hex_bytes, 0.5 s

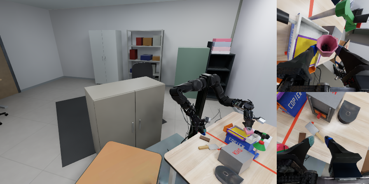R 521 693 819, 55 76 -36, -55 0 -83, 30. L 827 650 794, -28 71 -65, -47 -69 -55, 50. Camera 843, 0 39 92, 100 0 0

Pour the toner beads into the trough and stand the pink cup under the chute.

800800800800800800ADF8127A483C73763A61C8A9
